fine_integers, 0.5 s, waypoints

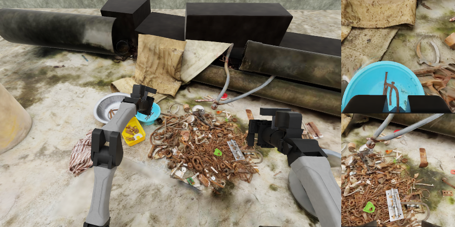R 338 -304 231, 74 1 -67, 1 -100 0, 74. L 598 185 79, 63 -28 -72, -40 -92 1, 3. Camera -51 34 848, 64 3 -76, 3 -100 -1
33758,-30362,23115,-28706,-163,-12655,7400,59843,18499,7929,27212,-5687,10854,265

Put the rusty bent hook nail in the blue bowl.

33754,-30356,23099,-28715,-162,-12631,7400,61107,19540,5293,27493,-5309,10807,0
